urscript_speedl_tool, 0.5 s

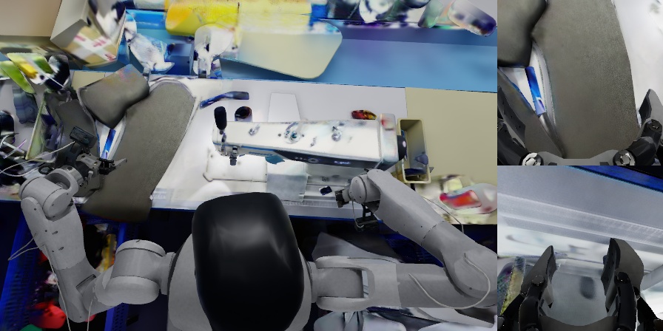R 355 1115 225, 0 100 6, -98 1 -19, 52. L -427 964 348, 37 57 74, 89 1 -45, 126. Camera 1149, 1 96 30, 100 -1 0

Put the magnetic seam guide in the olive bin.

speedl(in_tool([-0.056, 0.081, -0.001, -0.05, -0.19, -0.32]), a=5) # right
rq_move(150) # right
speedl(in_tool([0.000, 0.000, 0.000, 0.00, 0.00, 0.00]), a=5) # left
rq_move(0) # left
